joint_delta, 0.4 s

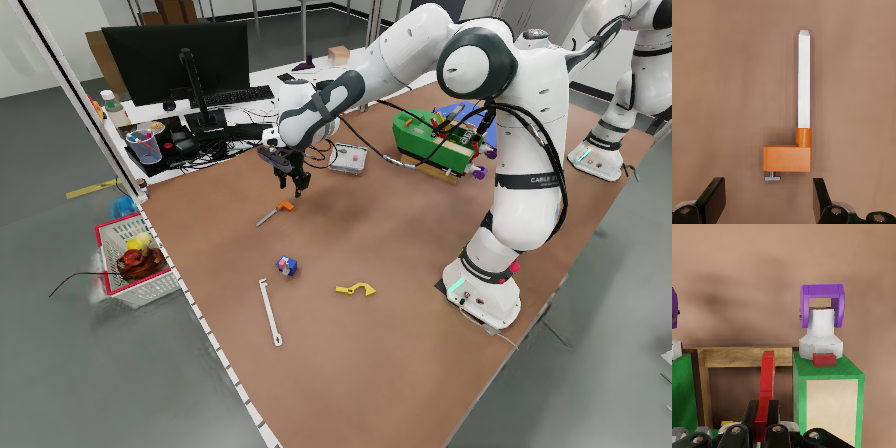R joints 36 28 31 -97 -19 122 -119, 316 71 190, 4 1 -100, -23 97 1, 10. L joints 14 27 5 -110 7 138 -89, 590 759 87, -2 14 -99, 98 22 1, 64. Camera -50 1170 752, 47 -48 -74, -66 -75 7

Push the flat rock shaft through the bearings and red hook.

R498508497513497495494490 L502560501530503527502501
